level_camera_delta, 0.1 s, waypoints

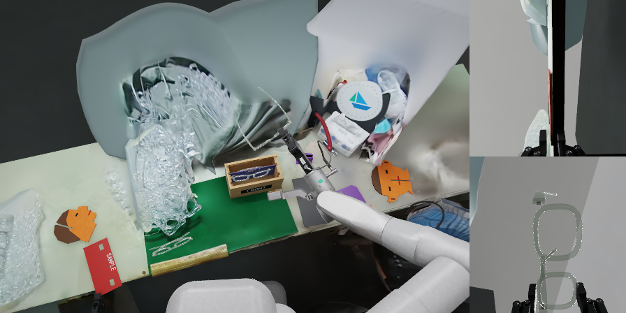R 138 832 483, -55 -28 79, -28 -83 -48, 46. L -437 1132 59, -20 0 98, 0 100 0, 12. Camera 1133, -1 90 44, 100 1 0

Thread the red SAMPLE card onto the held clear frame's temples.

R500500500500500500455 L502500504499500499499
